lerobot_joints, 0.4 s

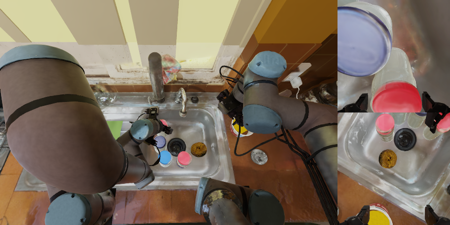R joints 76 -112 130 -111 -92 46, 345 -260 178, 3 -5 -100, 87 50 0, 88. L joints 31 -62 147 -200 -77 -26, 389 26 -42, 41 -24 -88, 50 87 -1, 87. Camera 75 3 754, 44 -2 -90, -1 -100 1
{"right_j1.pos": 75.8, "right_j2.pos": -111.6, "right_j3.pos": 130.1, "right_j4.pos": -110.5, "right_j5.pos": -91.9, "right_j6.pos": 46.4, "right_grip.pos": 100, "left_j1.pos": 30.9, "left_j2.pos": -61.7, "left_j3.pos": 146.9, "left_j4.pos": -200.1, "left_j5.pos": -76.9, "left_j6.pos": -25.9, "left_grip.pos": 99}

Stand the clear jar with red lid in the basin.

{"right_j1.pos": 75.8, "right_j2.pos": -111.6, "right_j3.pos": 130.1, "right_j4.pos": -110.5, "right_j5.pos": -91.9, "right_j6.pos": 46.4, "right_grip.pos": 100, "left_j1.pos": 31.0, "left_j2.pos": -68.9, "left_j3.pos": 147.5, "left_j4.pos": -193.4, "left_j5.pos": -76.9, "left_j6.pos": -25.9, "left_grip.pos": 100}
